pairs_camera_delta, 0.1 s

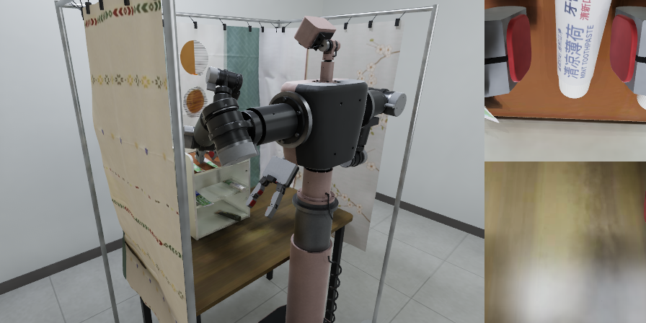R 74 222 1388, -50 85 -14, -65 -27 71, 106. L -165 -16 1382, -36 65 67, -75 23 -62, 53. Camera 805, 0 -94 -34

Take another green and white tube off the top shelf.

R: position x=+2 y=+2 z=+0 grip=+1 | L: position x=+3 y=+0 z=+0 rotation rx=+0.2 ry=+0.0 rz=+0.2 grip=-2
